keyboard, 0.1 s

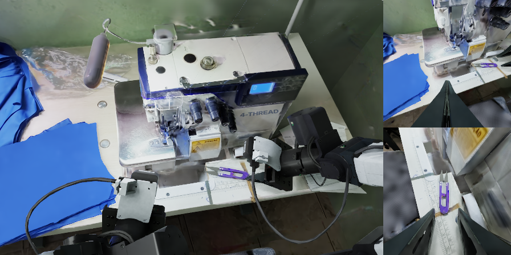R 193 666 296, -60 78 17, 15 -11 98, 42. L -50 577 201, 7 51 86, 99 2 -10, 0. Camera 709, 6 85 52, 100 -8 0

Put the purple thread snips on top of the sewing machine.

L> d3 f1 w1
